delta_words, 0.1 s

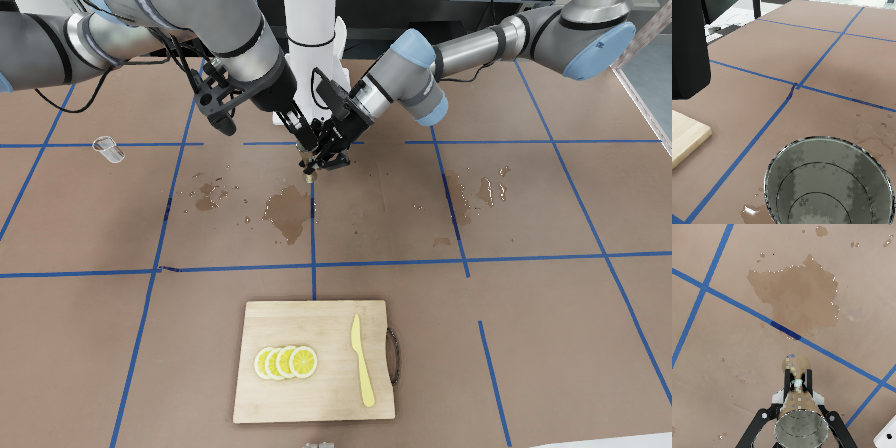R -44 414 379, 30 94 17, -51 0 86, 72. L -40 526 385, -66 64 -38, -50 0 87, 21. Camera 704, 4 91 42, 100 -5 0

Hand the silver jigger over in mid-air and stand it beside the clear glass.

R right 2 down 14 away 3 open 1 L left 1 away 1 tipaway 0 close 21
